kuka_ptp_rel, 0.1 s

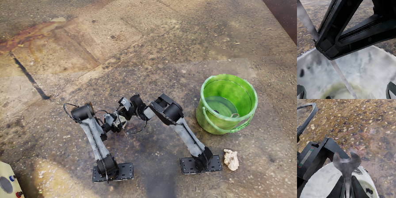R joints 41 146 77 36 -32 1, 370 209 132, 19 87 -45, 89 -35 -30, 8. L joints 23 152 39 71 64 38, 355 217 77, 65 -70 -30, -73 -69 2, 88. Camera -161 39 1161, 51 -2 -86, -8 -100 -2

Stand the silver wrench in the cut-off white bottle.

R: PTP_REL {A1 0.00, A2 0.12, A3 0.00, A4 0.09, A5 0.01, A6 0.00}
R: GRIP(0.0)
L: GRIP(80.5)
